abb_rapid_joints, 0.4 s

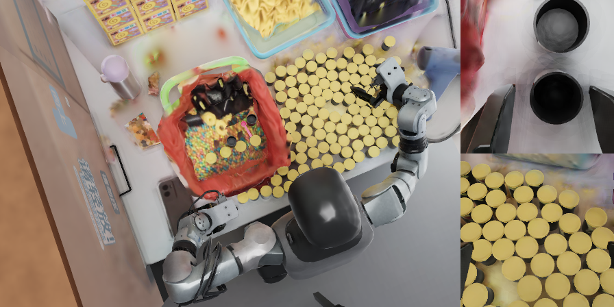R joints -30 -44 -30 -20 -10 77 80, 303 -270 170, 71 34 -62, 38 -92 -8, 82. L joints -80 116 -122 -33 -22 -2 -28, 104 203 29, 3 -41 -91, -100 -7 0, 45. Camera 84 178 1325, 13 -5 -99, -34 -94 0
T_ROB_R: MoveAbsJ [-29.5,-44.3,-30.0,-20.4,-9.8,77.4,79.8], vmax, fine, tool0;
T_ROB_R: g_MoveTo 81.8;
T_ROB_L: MoveAbsJ [-80.1,115.7,-122.1,-33.2,-22.4,-2.5,-28.3], vmax, fine, tool0;
T_ROB_L: g_MoveTo 44.9;

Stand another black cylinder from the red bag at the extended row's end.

T_ROB_L: MoveAbsJ [-80.6,117.2,-121.4,-33.7,-21.6,-3.4,-30.7], vmax, fine, tool0;
T_ROB_L: g_MoveTo 45.5;
